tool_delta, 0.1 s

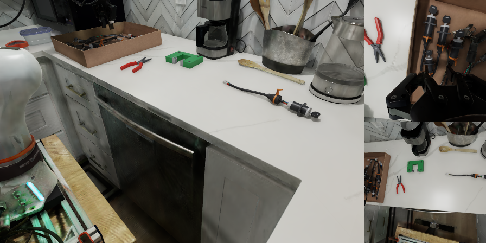R -355 260 1144, 1 100 -1, -82 1 57, 42. Camera 392, -1 58 81, 100 2 0

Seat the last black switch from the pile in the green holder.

R503463504499499490499
